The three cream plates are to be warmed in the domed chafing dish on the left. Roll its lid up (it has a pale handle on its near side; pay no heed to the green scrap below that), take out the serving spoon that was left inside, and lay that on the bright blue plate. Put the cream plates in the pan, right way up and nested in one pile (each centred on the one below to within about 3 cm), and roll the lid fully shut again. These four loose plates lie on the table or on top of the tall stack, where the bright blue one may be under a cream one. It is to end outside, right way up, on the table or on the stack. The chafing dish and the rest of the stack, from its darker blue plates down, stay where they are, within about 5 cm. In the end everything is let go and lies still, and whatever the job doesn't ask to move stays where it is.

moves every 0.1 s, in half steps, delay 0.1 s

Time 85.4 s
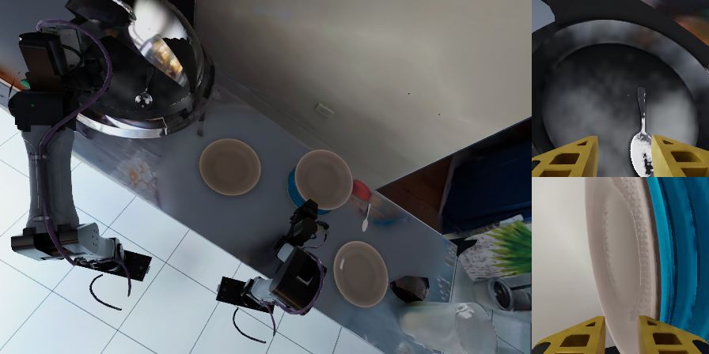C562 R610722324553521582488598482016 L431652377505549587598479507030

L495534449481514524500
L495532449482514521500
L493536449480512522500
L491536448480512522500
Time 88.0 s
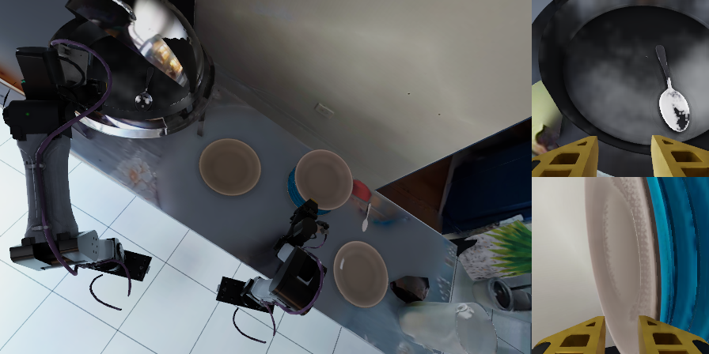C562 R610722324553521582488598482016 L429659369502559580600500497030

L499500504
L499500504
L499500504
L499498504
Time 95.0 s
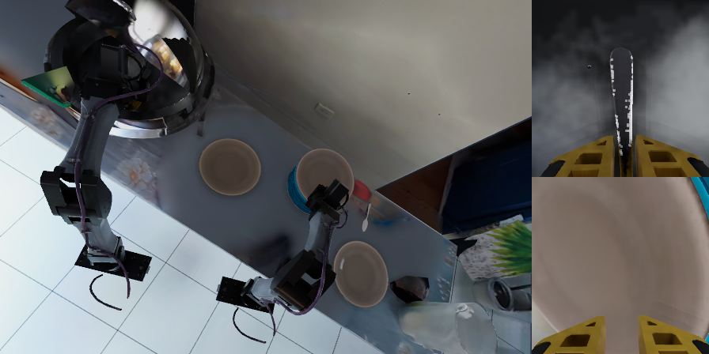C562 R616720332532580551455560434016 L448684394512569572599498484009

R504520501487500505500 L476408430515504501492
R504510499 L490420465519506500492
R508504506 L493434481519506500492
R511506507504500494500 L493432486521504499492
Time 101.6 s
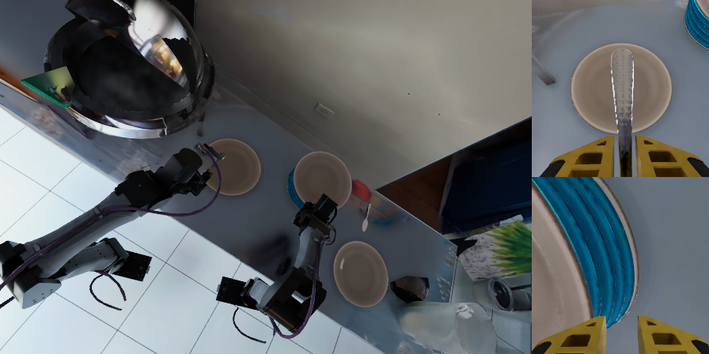C562 R604728314530585544453553430015 L507687330552564557574500433009

R527416548547498471500 L546554486500500500492
R527416548549498470500 L549556488501500497492
R523418543549498470500 L557566482
R524418545545498472500 L543556485500500500492
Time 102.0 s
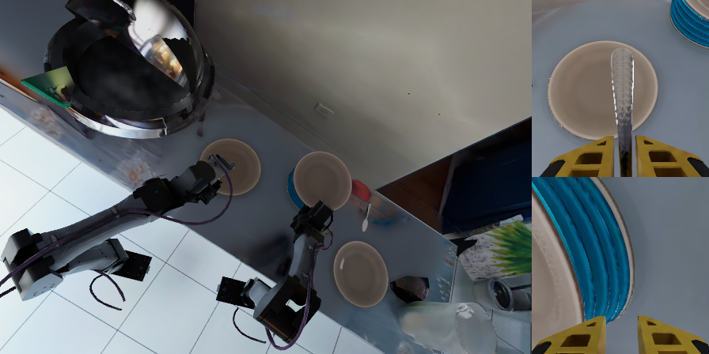C562 R603728311534580550456561434015 L517696326554564554570500429009

R524412547547498471500 L542554488
R524410545549498470500 L547554488503498497492
R522412539551498470500 L555570483
R523412543547498471500 L540562486
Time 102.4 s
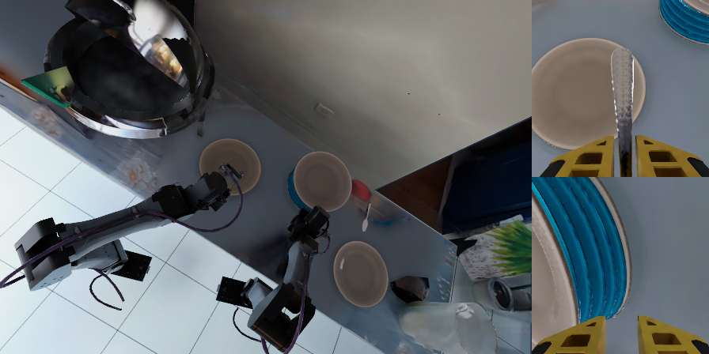C562 R602729310537575555459567438015 L526704324555564553569501427009

R523410543549498470500 L540558486499498498492
R523408543551498470500 L543554489
R519408538553498469500 L554566484501500497492
R523404541549498470500 L538562483
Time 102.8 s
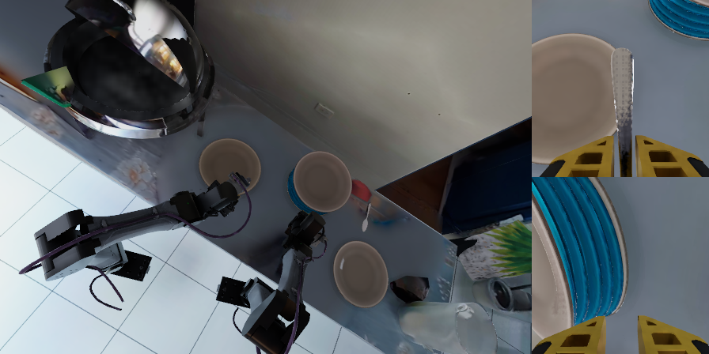C562 R601729308540570559462572442015 L533711322556564553568501427009

R526404546549496470500 L537562483
R527406548549496470500 L542558486
R526414544551496470500 L551570482501498497492
R524412547547496471500 L537558485
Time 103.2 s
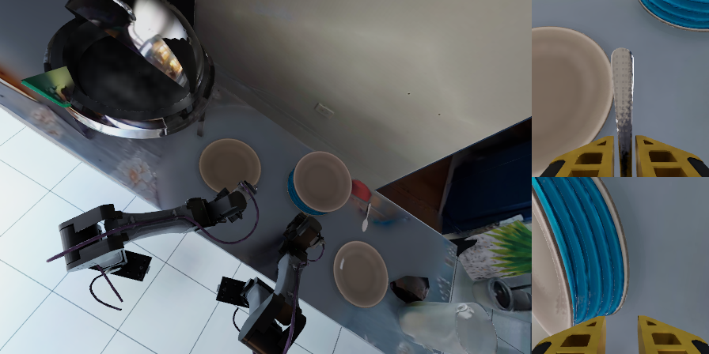C562 R600730307543564563465576446015 L540720319557564551567501425009

R526408550549496470500 L538552487
R527406554551496470500 L543548489502498495492
R526414550551496470500 L552562486
R526424550551496470500 L551566489
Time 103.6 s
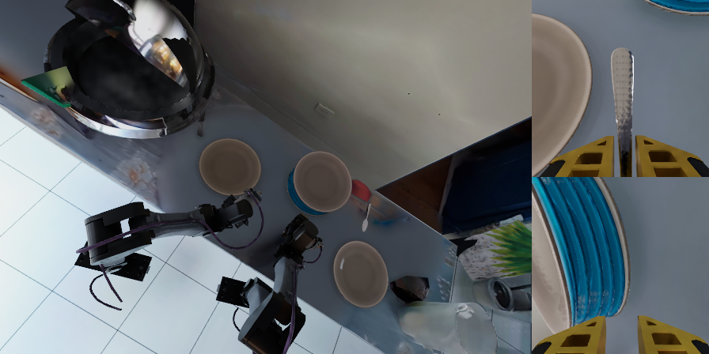C562 R600732307546557568468582452015 L547733317556566550565502424009

R526422550551496470500 L547550496502498493492
R526416550551496470500 L541534503503498490492
R526404552551496470500 L533520503505496490492
R526402552549496470500 L525516504504496492492
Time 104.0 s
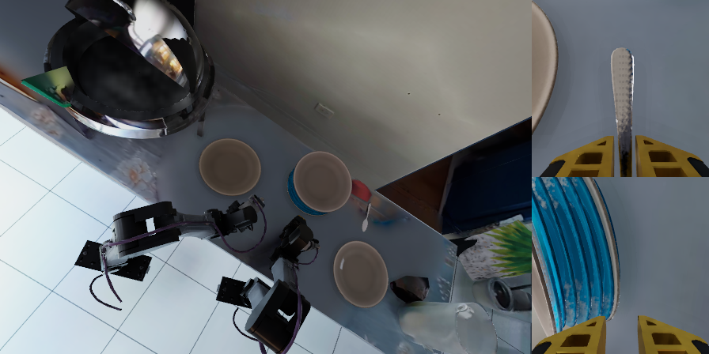C562 R601735308548552570472585456015 L553742316557566549565502424009

R523404549547496471500 L518516504502496495492
R522410545544496474500 L516518503502498495492
R521412542542496475500 L511518502
R521410542542496475500 L510518503
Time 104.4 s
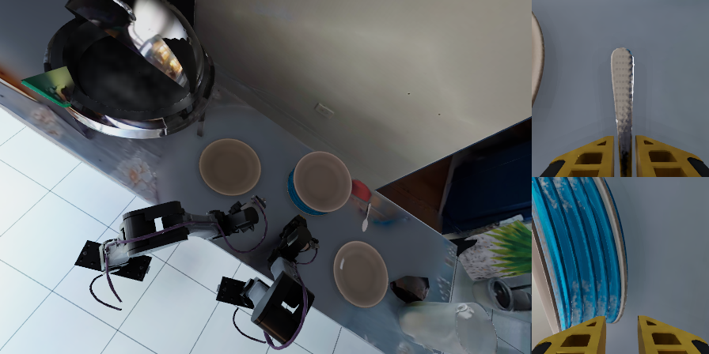C562 R602735309550547573474588461015 L555745317558565550565501424009

R519412542542496475500 L508518504
R518414540540494476500 L506520504
R518412540541496477500 L506520504
R517410538539494478500 L503514503
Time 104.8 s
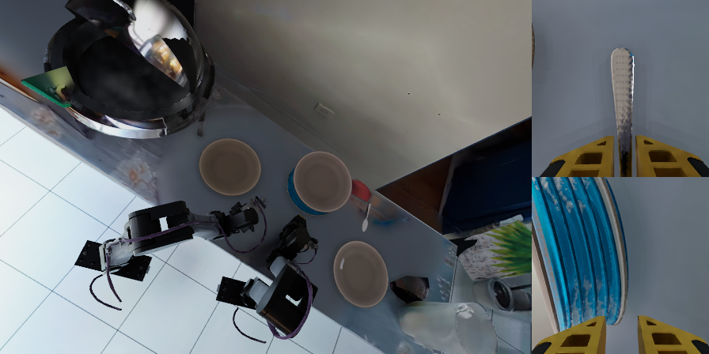C562 R602736309551544574476590463015 L556748317558564550565501424009

R517410538537494479500 L503506501
R515412537535494479500
R515416537534494482500
R514418535532494483500
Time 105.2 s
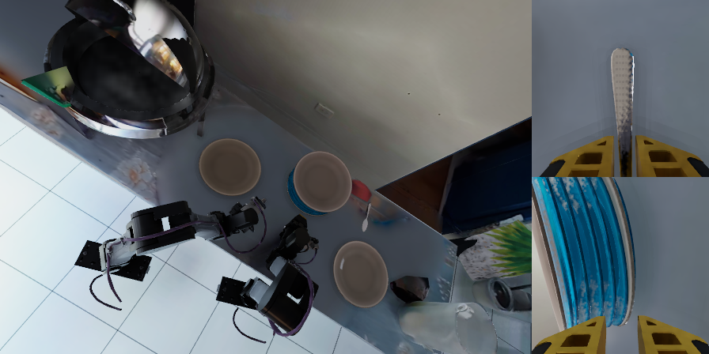C562 R602735310552541575478591466015 L556748317558564550565501424009

R514422533530494483500 L501504502
R513426531528496484500 L501504502
R512432528526498485500 L501504502
R512442523523498486500
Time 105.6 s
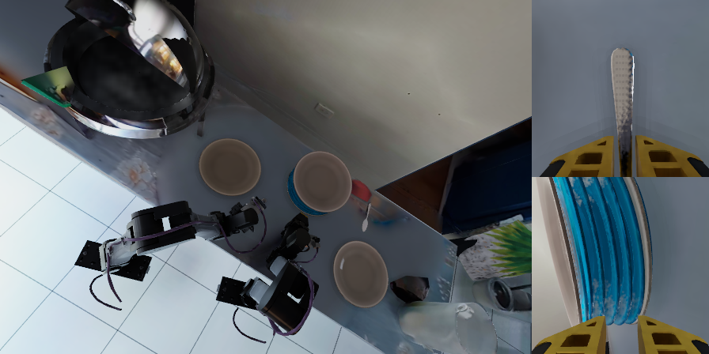C562 R603731312552536578481593470015 L556748317558564550565501424009

R507458514516500490500
R503472509511500494500
R501484504505500496500
R501492502
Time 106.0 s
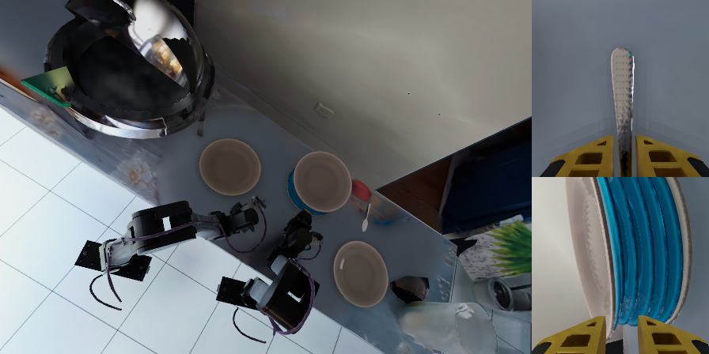C562 R604726314553527580485596477015 L556748317558564551565501424009

R502496499
hold
hold
hold
R501502504502500499500 L497470497500500500532
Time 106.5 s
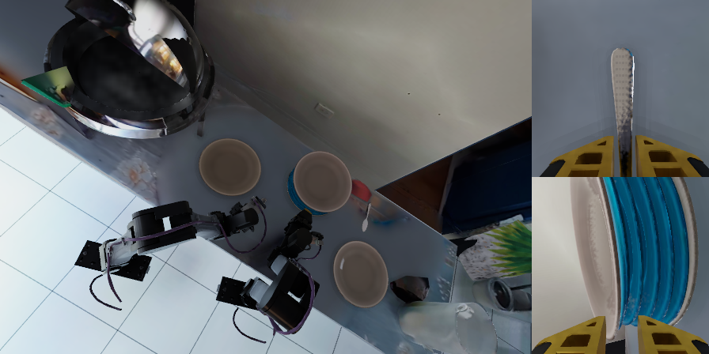C562 R604725314553527581485596478015 L556749317558564551566501424009

R504504507503500497500 L494440494500500500532
R504504507 L494438494500500500524
R507508508 L480416490505504502500
R508502510503500497500 L469402490513508506500
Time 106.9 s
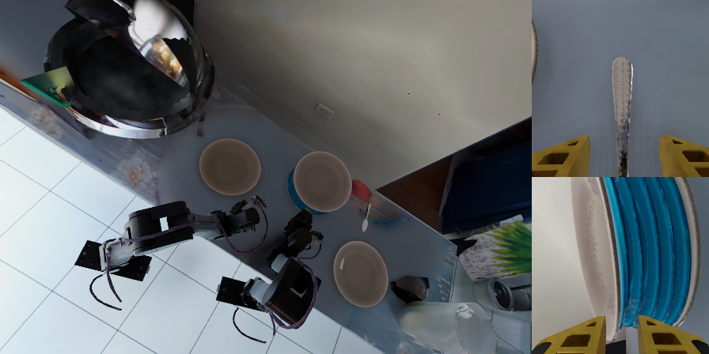C562 R605725315553525581486597479015 L556744317558563551566501425040

R508504510 L462414488512508511500
R508508510503500497500 L442424486523516517500
R508506512505500496500 L424444482531520528500
R509504514505500496500 L404454480538526536500
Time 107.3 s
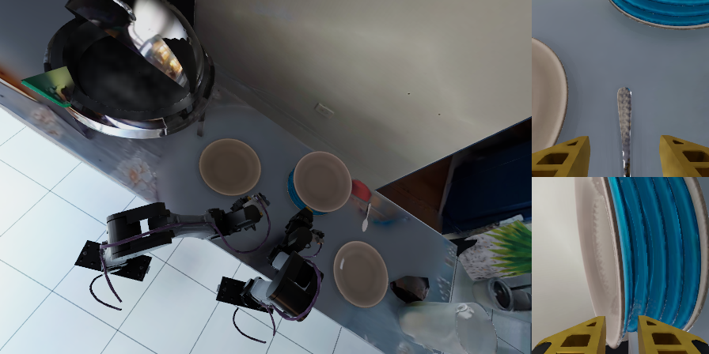C562 R606726317553523581487597481015 L553729317561558554562508422040

R509502514507500496500 L400456479542528536500
R509498514505500496500 L402452481545530538500
R508502512 L402452481545530538500
R508502510 L404454480545530538500
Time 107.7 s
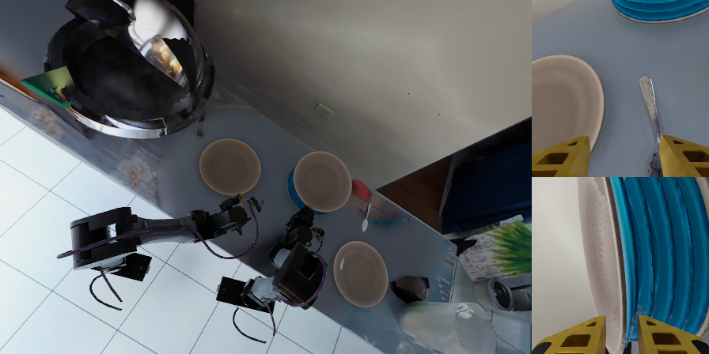C562 R608725319554519582490598484015 L541719315561554558551530419040

R508508510 L402458481545530539500
R507514508 L402464481545528539500
R508514510 L403466483546528541500
R507512508 L403470483546528541500
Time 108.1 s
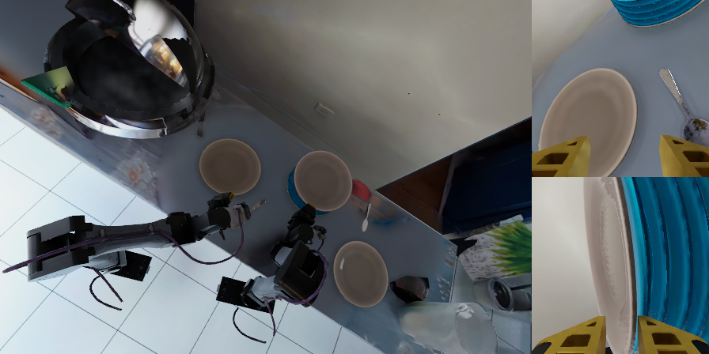C562 R609724321554518582490598485015 L531709313563547561538550422040

R505514509 L403472483544528542500
R504514507 L403476483544528542500
R504514507 L403478483545528544500
R503514503 L404484485543528544500
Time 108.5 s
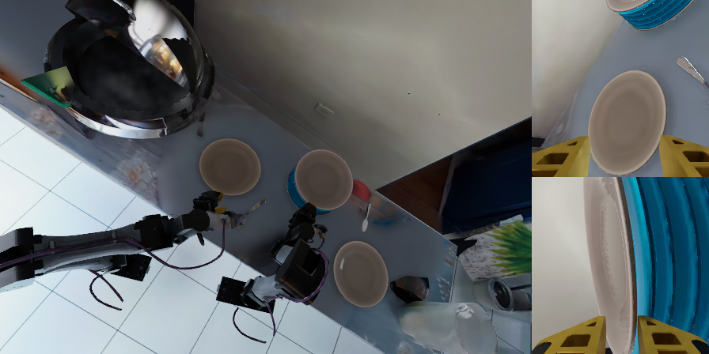C562 R610724322554518582490598485015 L518696310567538564521572434040

R503516501 L406488484543528546500
R501516502 L411492482542530547500
R501516502 L414496477540532548500
R500516500 L440514478526526540500
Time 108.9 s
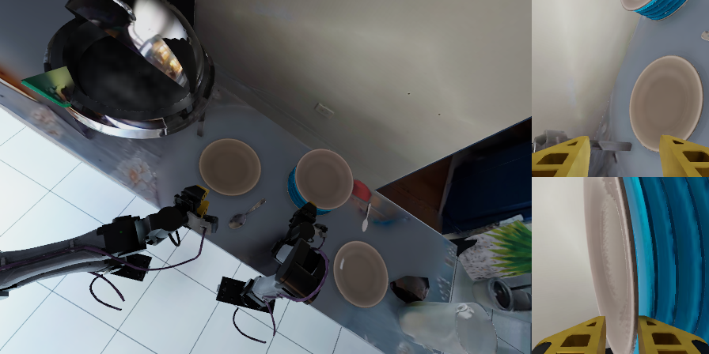C562 R610724322554518582491598485015 L507687310567532566508586450040

R500514500 L448512478523526536500
R499514498 L456506477522528533500
R499514498 L452498478523526530500
R499514498 L467494478518522521500
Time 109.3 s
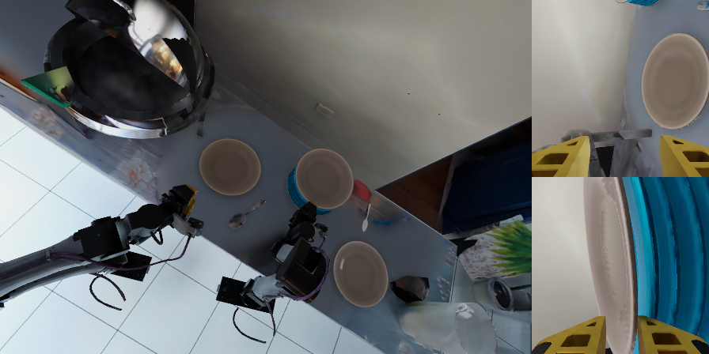C562 R610724322554517582491599486015 L498686309568534566492592461040

R499514498 L472486474516522516500
R499514498 L475488477513520514500
R497514497 L475492481512518515500
R497514497 L476492481511518513500
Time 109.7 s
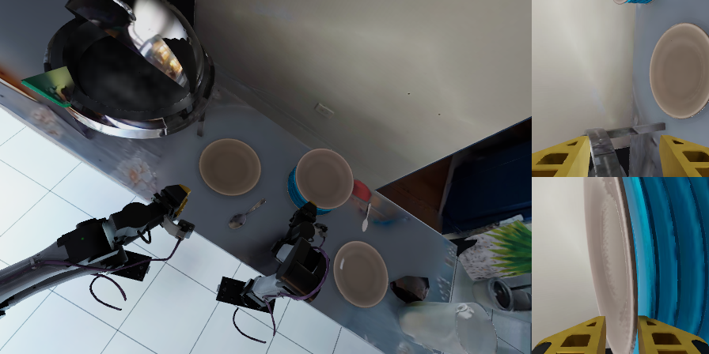C562 R610724323554517582491599486015 L494683308569532565485594470040

R499514496 L480494477510518511500
R499514496 L481494477510518509500
R499512496 L481494477509518508500
R497512497 L482492479509516508500
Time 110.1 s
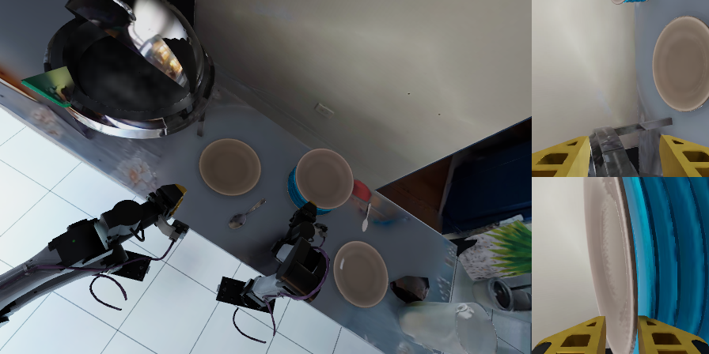C562 R610724323554517582491599486015 L491681308570532563479595476040

R497512497 L487494479506514506500
R497512497 L492498477506514504500
R499512496 L495500479503512503500
R499512496 L493502481503510501500
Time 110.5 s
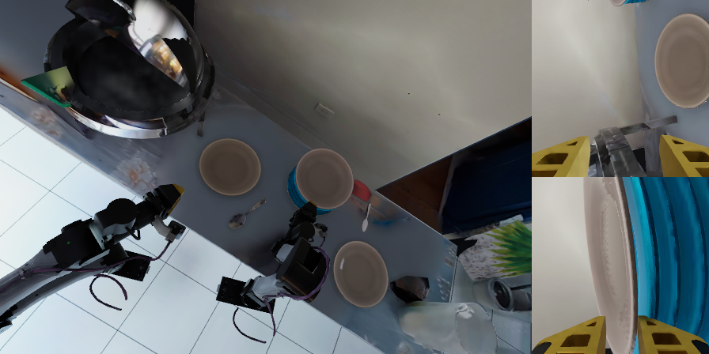C562 R610724323554517582491599486015 L490680307571531563477595479040

R497512497 L492504484501508502500
R497512499 L492504484501508502500
R497510499 L495504487501506502500
R499508498 L499506490
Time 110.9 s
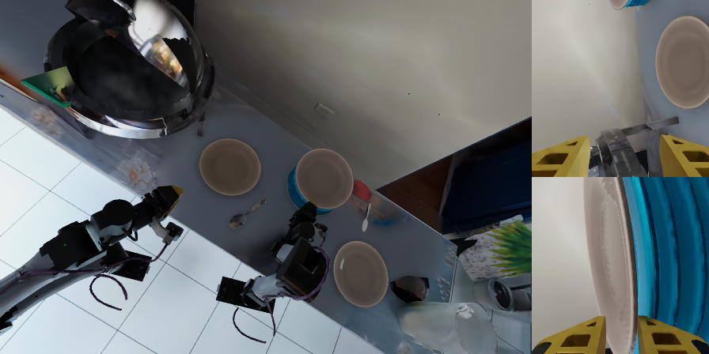C562 R610724323554517582491599486015 L489679306573531561476595481040

R499508498 L501504496
R499508498
R497508499
R497508499
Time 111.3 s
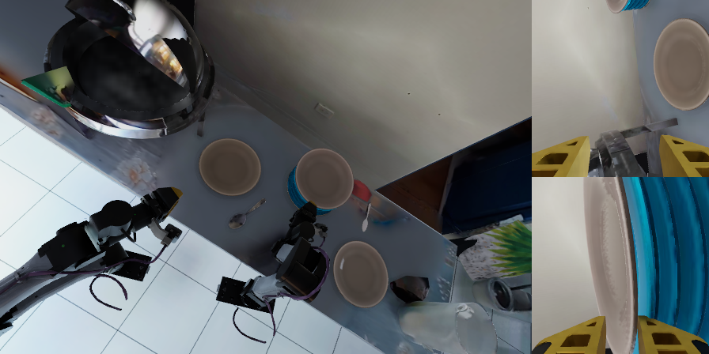C562 R610724323554517582491599486015 L489680305573531560475595481040

R499508498
R496496495495500504500
R496486493492500507500
R496476493479500513500
R499468496469500521500
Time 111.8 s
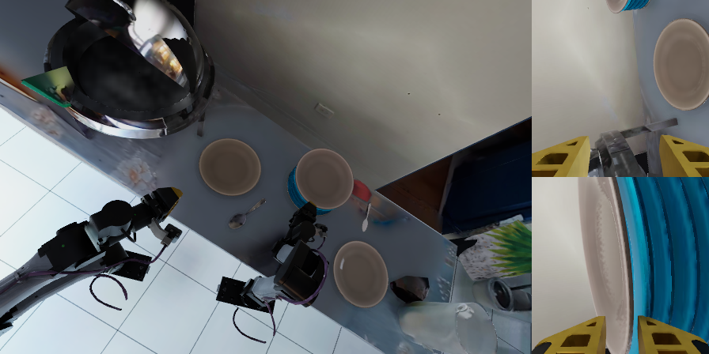C562 R610726321553526581486597479015 L489680305573532560475595481040

R501452504467500522500
R504442505467500522500
R505466509462500524500
R508484512460500526500
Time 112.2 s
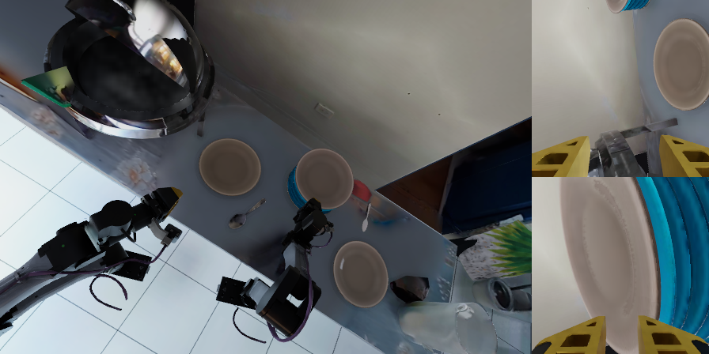C562 R611720323548547574474588462015 L489680305573532560475595481040

R513488519460500524500
R517490526462500524500
R518496528462500524500
R518496528463500521500
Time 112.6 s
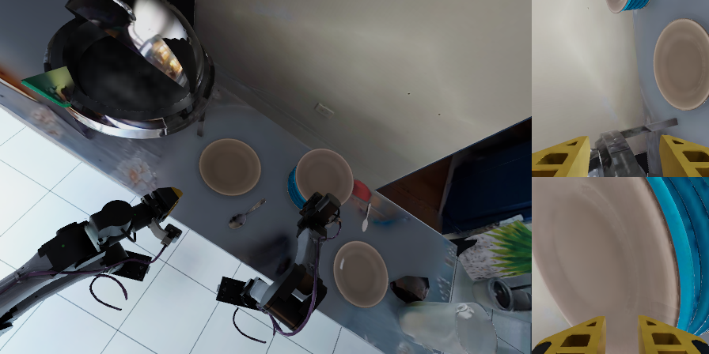C562 R613719327540566563462575445015 L489680305573532560475595481040

R519504530466500518500
R519514530468500517500
R511516519480500509500
R506512511492500501500
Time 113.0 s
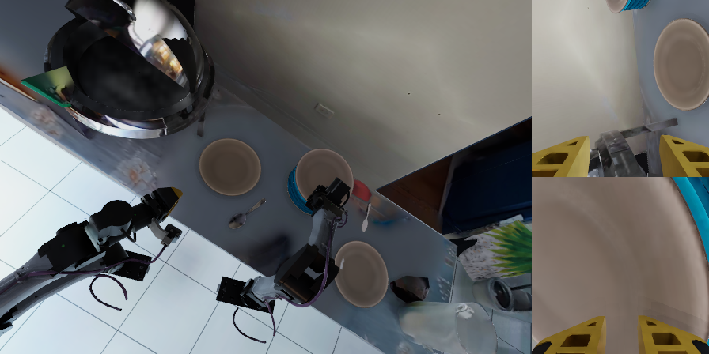C562 R616724331528584546452554431015 L489680305573531560475595481040

R502504506
R505502509504500492500
R505504509504500492500
R505508509504500492500
R504508505504500492500
R501510504504500492500
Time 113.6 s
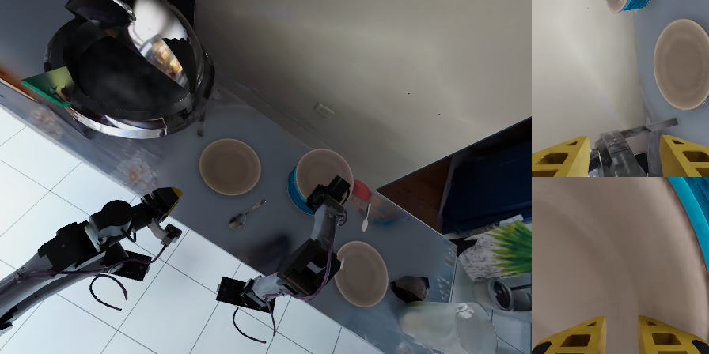C562 R616725331528585546452553430015 L489680305573531560475595481040

R497510497504500492500
R492510490502500493500
R490510484
R488508483
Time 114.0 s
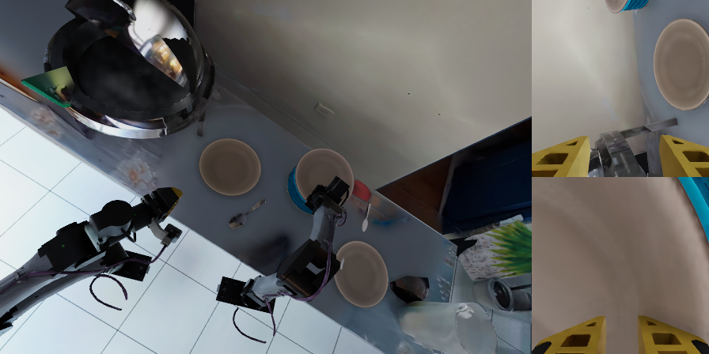C562 R617725332530583548453556432015 L489680305573531560475595481040

R484508478
R482508472
R481508470
R481508470
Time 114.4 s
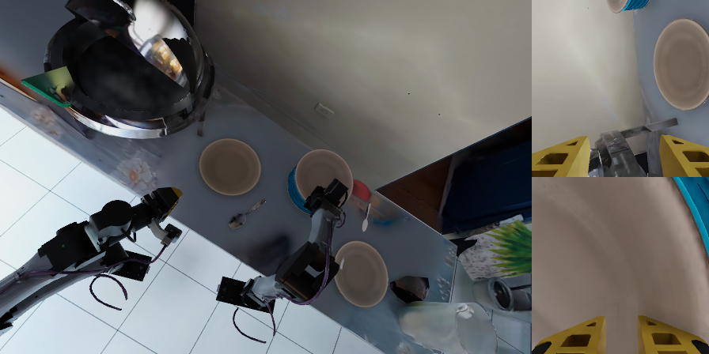C562 R616725330530582549454558433015 L489680305573531560475595481040

R483508474
R483506474
R486504477
R487504479
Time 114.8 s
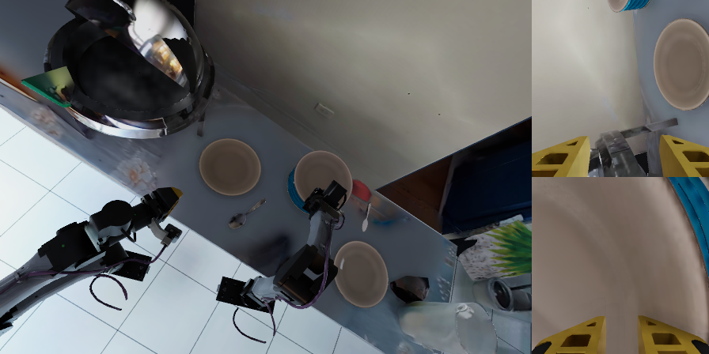C562 R614726329530582549454557433015 L489680305573531560475595481040

R490480482499500496500
R490458482501500496500
R482450472511500488500
R478442467524500479500
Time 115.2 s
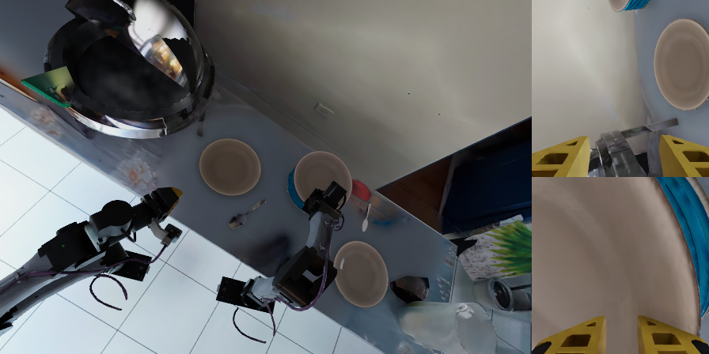C562 R612725326529584547453555431015 L489680305573531560475595481040

R477444464538500470500
R483444470550500462500
R489442481559500456500
R497428492566500452500
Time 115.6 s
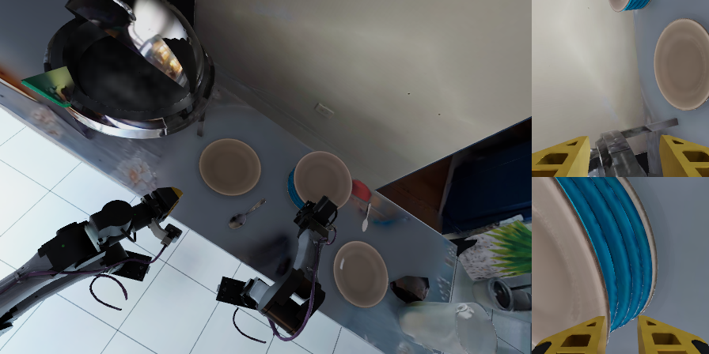C562 R604728314533578553456563436015 L489680305573531560475595481040

R509420508572500450500
R517420519573500447500
R524430532570500451500
R526430538565500454500
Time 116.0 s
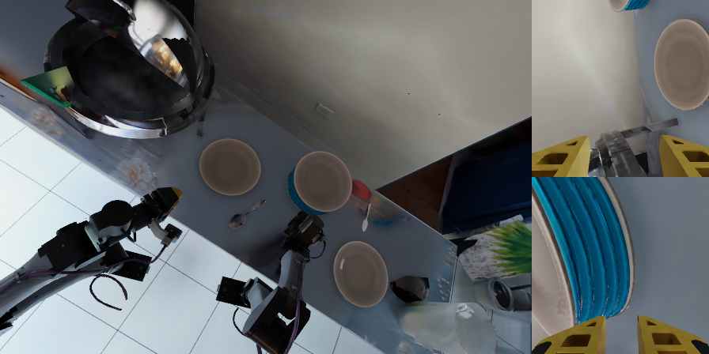C562 R601732310542562566465578449015 L489680305573531560475595481040

R530424543562500458500
R528416539553500463500
R524416534550500466500
R521418531548500467500
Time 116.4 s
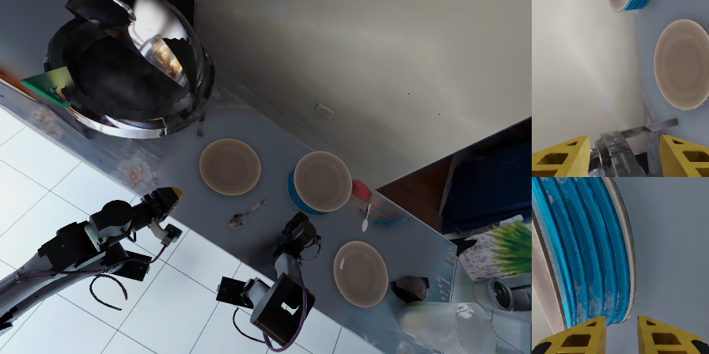C562 R603733312547551572472586458015 L489680305573531560475595481040

R517434524545500470500
R513440521543500470500
R513434521545500470500
R514422523543500470500
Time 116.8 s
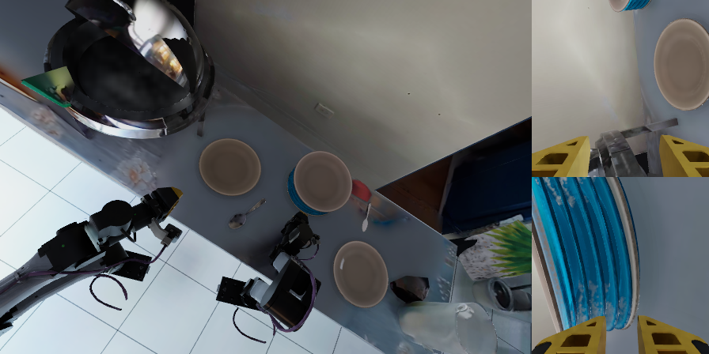C562 R603736313549543576476590464015 L489680305573531560475595481040

R515414518540500474500
R512408517538500474500
R511418513533500478500
R506428511528500482500
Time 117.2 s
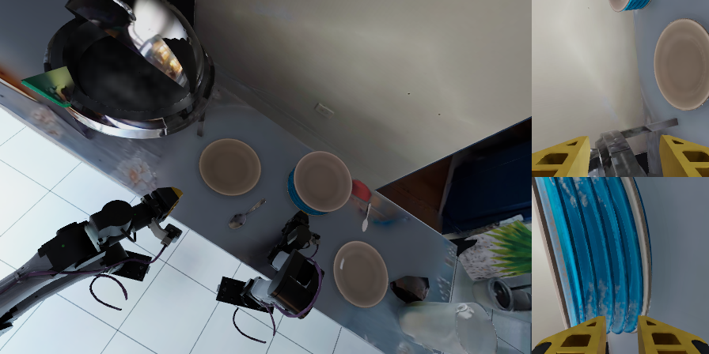C562 R604734314551536578480593470015 L489680305573531560475595481040

R505436509524500483500
R505442509522500484500
R507444508521500487500
R507448508519500487500
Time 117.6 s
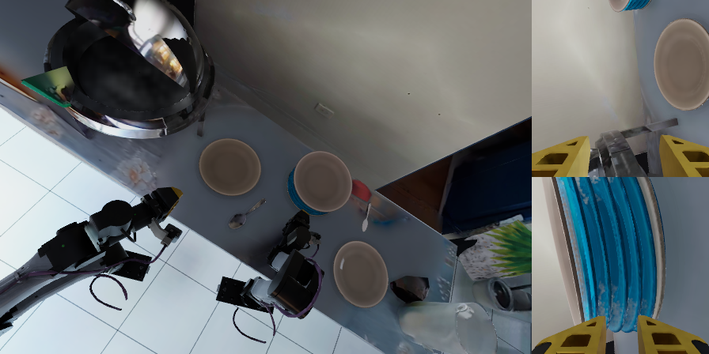C562 R605732315552532579482595473015 L489680305573531560475595481040

R504458507516500490500
R504468505512500492500
R501482502507500496500
R500494500
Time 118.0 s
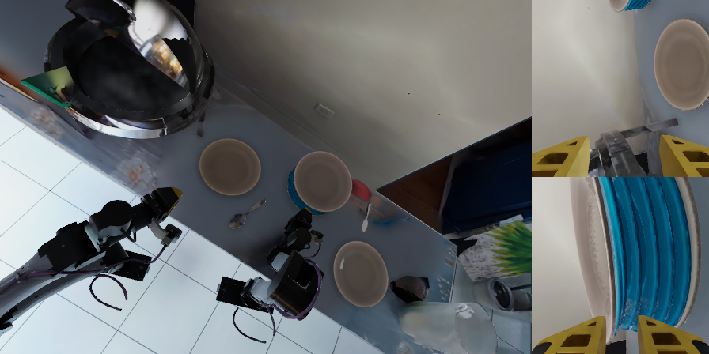C562 R605726316553523582487597481015 L489680305573531560475595481040

hold
hold
R500504500
R500504500
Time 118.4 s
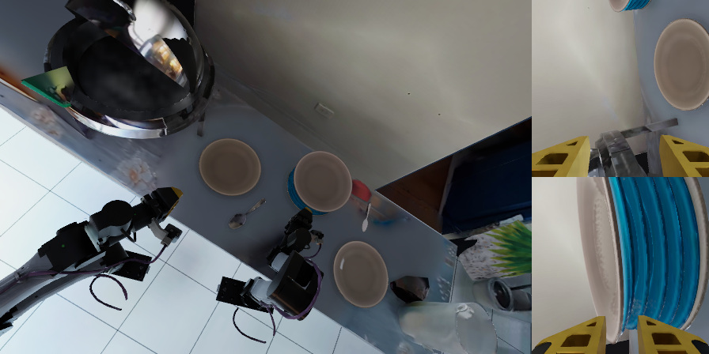C562 R605725316553522582488598481015 L489680305573531560475595481040

R500504500
R500504500
R500504500
R500504500
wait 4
R503506503502500499514
R504508507505500496514
R508508512505500496508
R512504517
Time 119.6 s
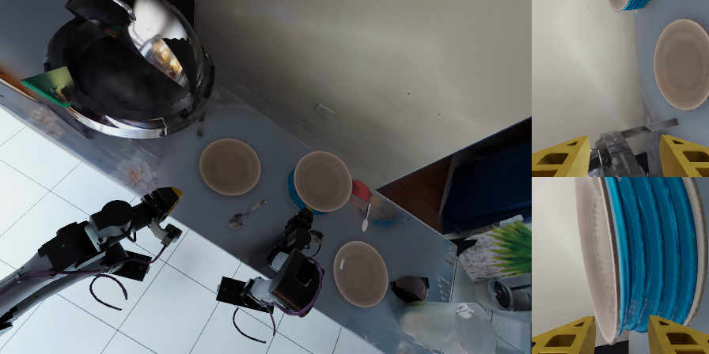C562 R606728316553523581487597481029 L489680305573531560475595481040

R513490521507500496500
R517484524507500496500
R518482528507500496500
R518486528505500496500
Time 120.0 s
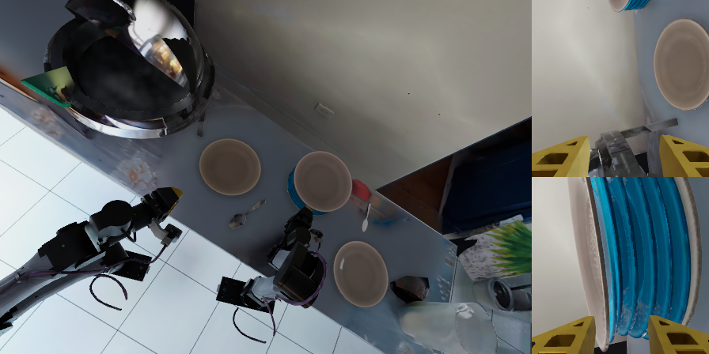C562 R607728317553522582488598482029 L489680305573531560475595481040

R515492525
R513494519
R512494515
R511496513
